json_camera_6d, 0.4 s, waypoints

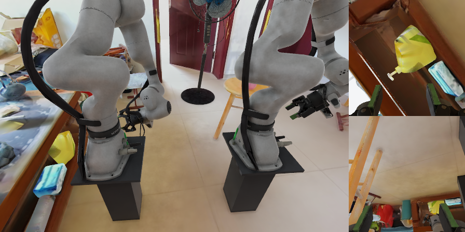R 630 -13 919, -62 53 58, -28 55 -79, 91. L -333 43 992, -90 25 36, 28 96 2, 64. Camera 847, 0 -82 -57
{"right": {"position": [0.630, -0.013, 0.919], "rotation": [0.738, 0.647, 0.192, -0.276, 0.549, -0.789], "gripper": 0.091}, "left": {"position": [-0.333, 0.043, 0.992], "rotation": [0.338, -0.119, 0.934, 0.280, 0.960, 0.021], "gripper": 0.064}}

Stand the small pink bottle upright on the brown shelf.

{"right": {"position": [0.630, -0.013, 0.919], "rotation": [0.737, 0.648, 0.191, -0.276, 0.547, -0.790], "gripper": 0.091}, "left": {"position": [-0.239, -0.043, 1.004], "rotation": [0.609, 0.223, 0.761, -0.058, 0.970, -0.238], "gripper": 0.063}}
